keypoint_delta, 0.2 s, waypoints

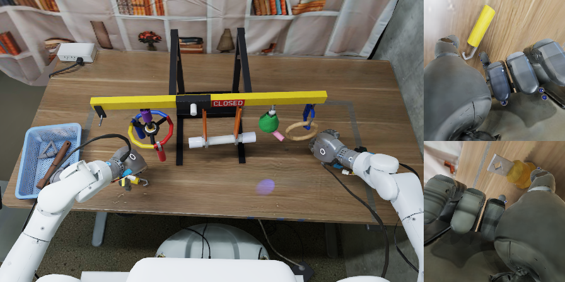R 414 970 549, 41 51 76, 88 0 -48, 55, tips -62 -128 238, -59 -193 236, -27 -142 137, -6 -144 132, 16 -145 128. L -260 952 396, -32 95 -2, 35 14 93, 41, tips -51 144 228, -50 194 228, -21 153 128, -1 156 123, 20 157 118. Camera 1015, 0 87 50, 100 0 0

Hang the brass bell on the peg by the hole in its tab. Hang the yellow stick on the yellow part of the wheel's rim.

R500500500496500502504500498t500499500i500500500r500500500 L497506517501503495503499485t500500500i500500500m500500500l500500500
